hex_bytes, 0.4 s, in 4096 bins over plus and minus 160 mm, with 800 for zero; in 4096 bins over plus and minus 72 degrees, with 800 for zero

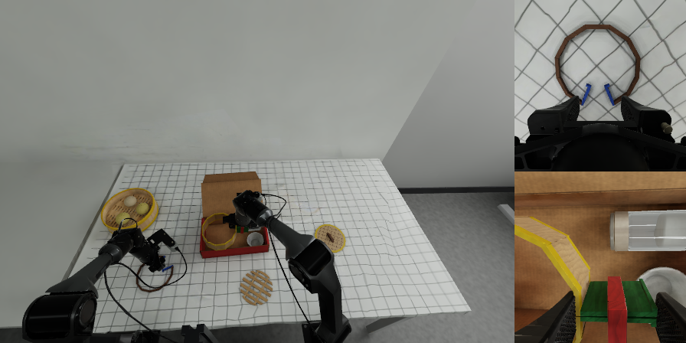R -45 787 450, -8 98 19, 99 7 10, 52. L -359 852 334, 6 99 8, -76 0 65, 57. Camera 910, 1 73 68, 100 -2 0

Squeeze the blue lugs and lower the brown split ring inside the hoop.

7FE8017F27FA7FC7F6B278008008008008008006D1
